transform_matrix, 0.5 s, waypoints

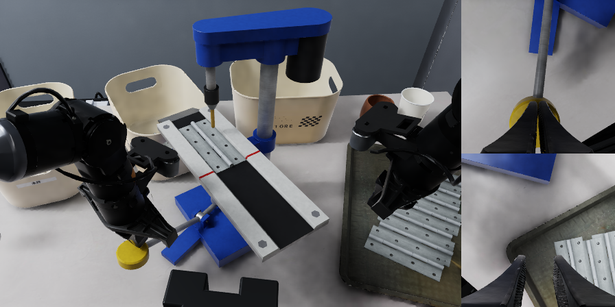R 228 -237 178, 26 20 -94, 66 -75 2, 24. L 227 121 122, 10 -7 -99, -61 -79 0, 0. Camera -116 6 597, 73 -5 -68, -7 -100 0
right matrix: 0.704 0.661 0.261 0.228 0.630 -0.750 0.200 -0.237 0.328 0.024 -0.944 0.178; gripper: 0.024
left matrix: 0.788 -0.607 0.097 0.227 -0.603 -0.794 -0.073 0.121 0.122 -0.001 -0.993 0.122; gripper: 0.000

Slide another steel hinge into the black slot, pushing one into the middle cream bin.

right matrix: 0.564 0.809 0.168 0.217 0.793 -0.587 0.165 -0.361 0.232 0.040 -0.972 0.054; gripper: 0.025
left matrix: 0.788 -0.608 0.098 0.227 -0.604 -0.794 -0.074 0.121 0.123 -0.001 -0.992 0.122
